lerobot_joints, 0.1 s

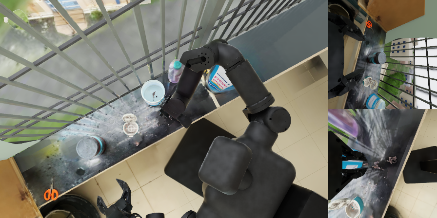R joints 77 -157 -36 -116 15 18 43, 356 -108 39, 18 -2 -98, 14 99 0, 24. L joints 20 9 30 -153 -15 68 -56, 375 349 230, 79 -19 -59, -26 -97 -4, 103. Camera 286 9 1407, 5 -8 -100, -85 -53 0
{"right_j1.pos": 76.8, "right_j2.pos": -156.6, "right_j3.pos": -36.2, "right_j4.pos": -116.1, "right_j5.pos": 14.9, "right_j6.pos": 17.7, "right_j7.pos": 43.0, "right_grip.pos": 23, "left_j1.pos": 19.6, "left_j2.pos": 8.7, "left_j3.pos": 29.8, "left_j4.pos": -152.8, "left_j5.pos": -15.5, "left_j6.pos": 68.1, "left_j7.pos": -56.3, "left_grip.pos": 100}

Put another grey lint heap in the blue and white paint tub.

{"right_j1.pos": 77.3, "right_j2.pos": -156.8, "right_j3.pos": -36.1, "right_j4.pos": -115.6, "right_j5.pos": 14.9, "right_j6.pos": 17.5, "right_j7.pos": 42.9, "right_grip.pos": 24, "left_j1.pos": 19.6, "left_j2.pos": 8.7, "left_j3.pos": 29.8, "left_j4.pos": -152.8, "left_j5.pos": -15.5, "left_j6.pos": 68.1, "left_j7.pos": -56.3, "left_grip.pos": 100}
